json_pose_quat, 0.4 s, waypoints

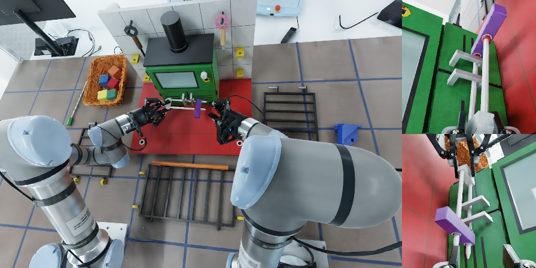R 560 -88 169, 60 73 -33, 52 -4 85, 46. L 603 104 132, 61 -73 -31, -45 0 -89, 28. Camera 160 -198 895, 37 18 -91, 7 -98 -16
{"right": {"position": [0.560, -0.088, 0.169], "rotation": [0.071, 0.438, 0.689, 0.573], "gripper": 0.046}, "left": {"position": [0.603, 0.104, 0.132], "rotation": [0.101, -0.407, 0.699, -0.580], "gripper": 0.028}}

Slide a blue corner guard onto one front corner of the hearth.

{"right": {"position": [0.559, -0.088, 0.169]}, "left": {"position": [0.559, 0.156, 0.154], "gripper": 0.044}}
